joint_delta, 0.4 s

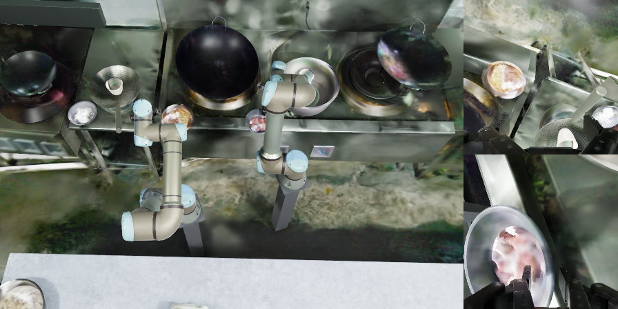R joints 66 -70 111 -106 -80 108, 450 -311 28, -32 33 -89, 65 -61 -46, 36. L joints 73 -127 112 -103 -82 -16, 367 367 420, 47 0 -88, -2 100 -1, 88. Camera -858 336 2160, 45 -15 -88, -32 -95 0

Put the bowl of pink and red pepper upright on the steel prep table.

R500500502499500500464
